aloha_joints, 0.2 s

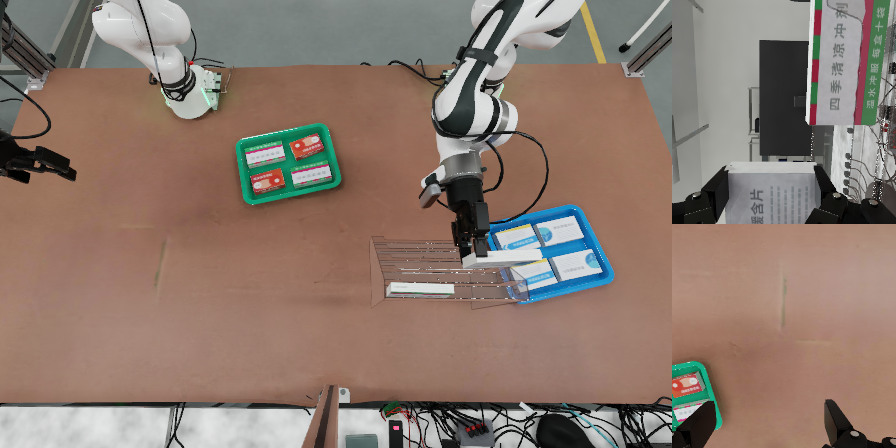R joints 1 0 -5 -92 1 88 -6, 533 -553 452, -8 1 -100, 4 -100 -1, 89. L joints -27 6 1 -127 144 133 -66, 683 302 373, 100 2 -4, -4 -3 -100, 69. Camera 848 28 1052, -34 -1 -94, 0 100 -1
[-0.464, 0.101, 0.026, -2.210, 2.508, 2.318, -1.160, 0.77, 0.009, -0.006, -0.094, -1.614, 0.025, 1.529, -0.106, 1.00]

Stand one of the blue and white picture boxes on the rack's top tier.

[-0.463, 0.160, 0.027, -2.136, 2.564, 2.316, -1.175, 0.31, 0.009, -0.006, -0.094, -1.614, 0.025, 1.529, -0.106, 1.00]
